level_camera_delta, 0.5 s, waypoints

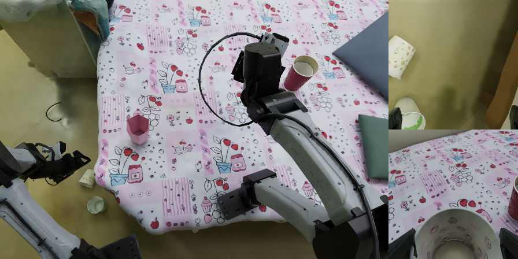R 216 461 421, 29 39 87, 94 6 -34, 71. L -393 911 234, 33 89 32, 79 -45 43, 92. Camera 1161, 8 91 41, 100 -8 0

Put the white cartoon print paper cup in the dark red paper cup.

R573499505502509486499 L488545496497524518501
